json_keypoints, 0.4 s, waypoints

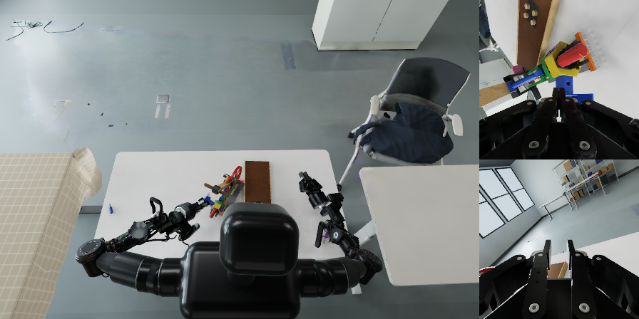R 496 -297 170, 93 37 0, 32 -80 -50, 24. L 354 149 138, 56 -51 -65, -29 61 -73, 4. Camera -134 13 1267, 54 -1 -84, 1 -100 2
{"right": {"points": [385.0, -342.3, 170.4, 489.3, -279.9, 180.8, 503.3, -314.8, 158.9]}, "left": {"points": [286.3, 209.7, 216.4, 350.6, 155.9, 129.7, 357.6, 141.3, 147.2]}}

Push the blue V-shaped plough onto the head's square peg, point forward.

{"right": {"points": [385.1, -342.4, 171.1, 489.4, -280.0, 180.7, 503.2, -314.4, 159.2]}, "left": {"points": [286.1, 208.3, 215.4, 348.2, 158.3, 123.8, 359.0, 135.7, 150.9]}}
